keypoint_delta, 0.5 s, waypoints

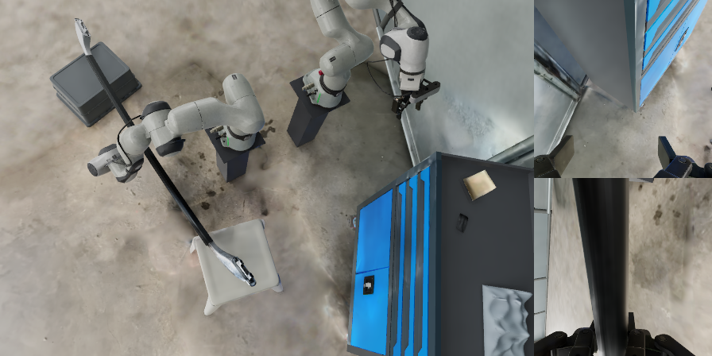R -435 1965 786, 47 62 63, -44 78 -44, 28. L 708 1363 714, 26 88 -41, -88 4 -47, 88. Camera 2312, 10 95 30, 99 -10 0

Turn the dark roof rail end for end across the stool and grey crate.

R504487500486524488511480512
